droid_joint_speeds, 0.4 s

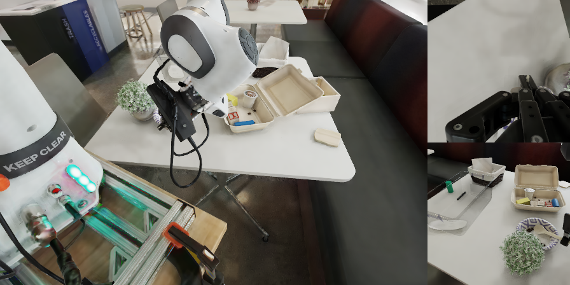R joints -21 26 -3 -151 55 133 -68, 276 -8 48, -12 68 -72, 21 73 65, 3. Camera -55 -382 433, 62 37 -69, 49 -87 -3

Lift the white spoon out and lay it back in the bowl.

[0.00, 0.00, 0.00, 0.00, 0.00, 0.00, 0.00, 1.00]
